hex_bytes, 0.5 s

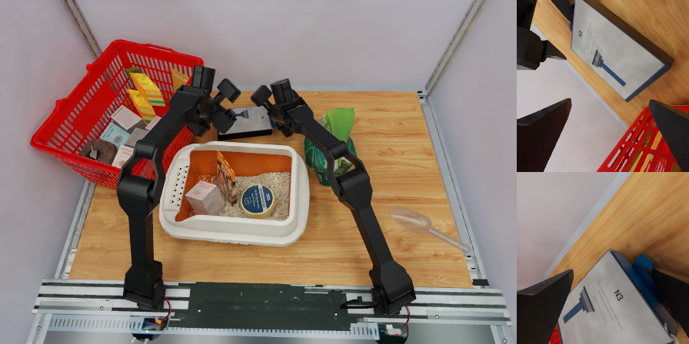R 12 891 766, -35 65 67, 64 69 -34, 86. L -134 809 701, 24 77 59, -69 56 -46, 85. Camera 945, -2 86 51, 100 2 0

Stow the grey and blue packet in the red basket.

7FD84083A7F3803800000800800800800800800000
